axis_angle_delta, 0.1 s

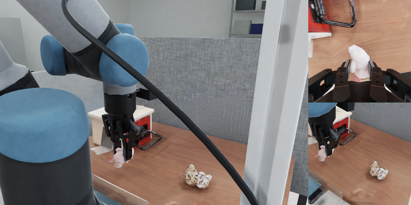R 241 78 62, 0 0 -100, -21 -98 0, 33. Camera -158 -280 354, 80 52 -30, 55 -84 0

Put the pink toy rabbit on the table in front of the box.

position: -1.4 2.3 -0.3; rotation: 0.58 -0.20 0.79 0.1; gripper: 3.3
